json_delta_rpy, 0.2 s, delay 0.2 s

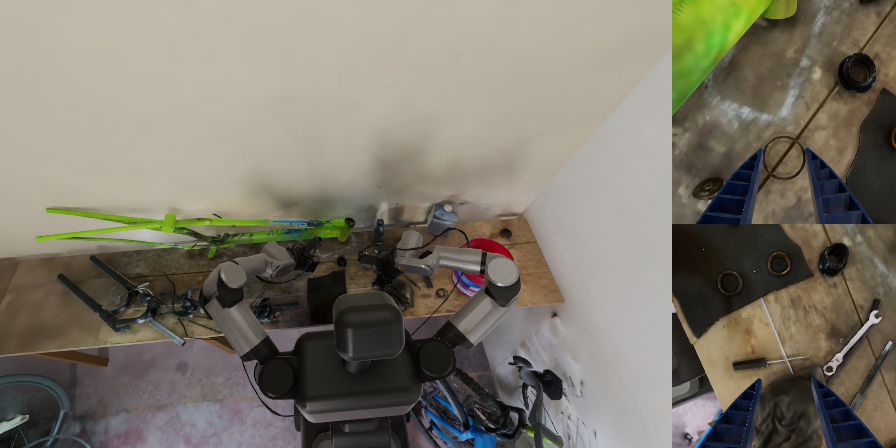R 329 -131 127, 11 28 -95, 93 -36 0, 45. L 469 111 38, 33 -41 -85, -78 -62 0, 38. Camera -99 45 1293, 51 -3 -86, -9 -100 -2

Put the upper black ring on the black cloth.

{"left": {"position": {"x": -29.5, "y": -10.8, "z": 0.1}, "rotation": {"roll": 0.1, "pitch": 0.2, "yaw": -1.7}, "grip": 0.27}}
